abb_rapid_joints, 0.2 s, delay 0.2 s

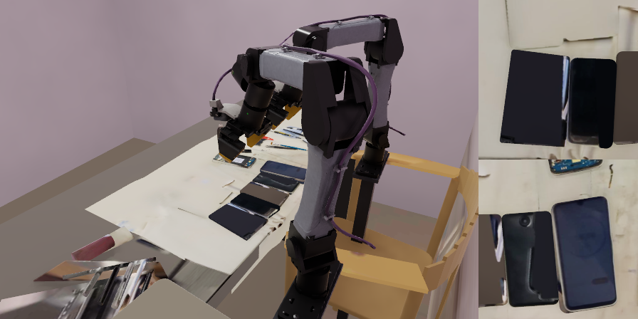R joints 50 94 90 -74 15 53, 245 -80 191, 31 -2 -95, -8 -100 -1, 88. L joints -38 83 79 -70 -10 -33, 257 146 191, 32 -3 -95, -7 -100 1, 92. Camera -134 864 600, 42 -77 -47, -88 -48 0
T_ROB_R: MoveAbsJ [50.2,94.0,89.6,-74.2,14.5,53.4], vmax, fine, tool0;
T_ROB_R: g_MoveTo 87.6;
T_ROB_L: MoveAbsJ [-38.0,83.5,78.8,-69.5,-10.0,-32.6], vmax, fine, tool0;
T_ROB_L: g_MoveTo 91.7;

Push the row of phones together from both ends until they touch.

Stop;
